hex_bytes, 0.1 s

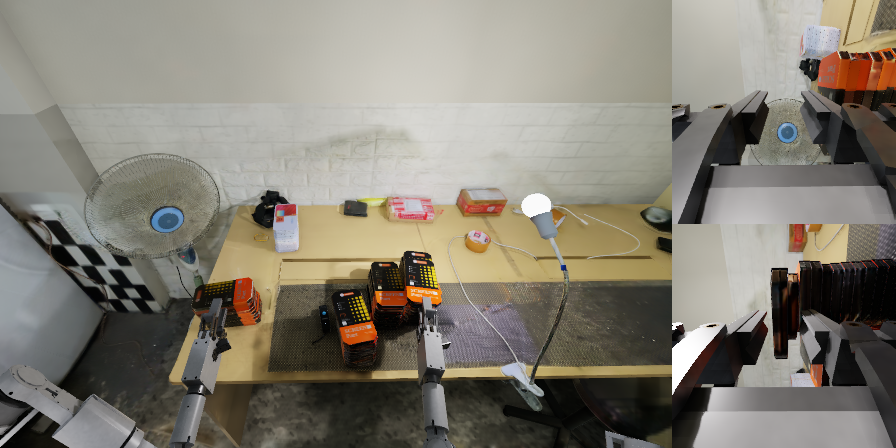R 255 723 475, 16 8 98, -3 100 -8, 33. L -322 703 457, -6 0 100, 4 100 1, 33. Base. Camera 920, 0 65 76, 100 0 0

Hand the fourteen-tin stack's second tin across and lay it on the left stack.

7FF80382580080080094F80F7F380480080D807895800800800
